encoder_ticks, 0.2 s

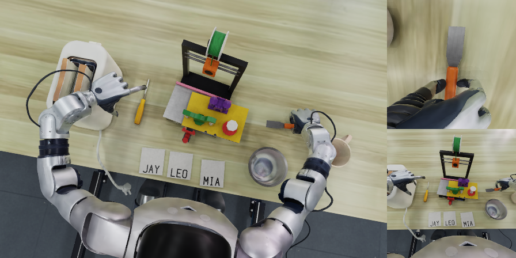R joints -45 -43 17 68 -65 -34 17, 346 -295 16, -22 4 -98, 97 11 -21, 16, tips -5 80 132, -3 110 131, -11 81 86, -26 81 86, -39 85 77. L joints -17 58 5 19 28 -55 -36, 296 222 144, -1 -24 -97, 79 -60 14, 91, tips -8 43 135, -11 156 125, 12 82 88, 27 82 88, 40 86 80. Camera 132 14 819, 17 1 -98, 19 -98 2
1532,1556,2240,2820,1305,1660,2236,16,-5,80,132,-3,110,131,-11,81,86,-26,81,86,-39,85,77,1853,2707,2104,2268,2368,1417,1642,91,-8,43,135,-11,156,125,12,82,88,27,82,88,40,86,80

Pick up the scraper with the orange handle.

1644,1559,2170,2579,1379,1814,2406,0,-5,80,132,-3,110,131,-11,81,86,-26,81,86,-39,85,77,1853,2707,2104,2268,2368,1417,1642,91,-8,43,135,-11,156,125,12,82,88,27,82,88,40,86,80
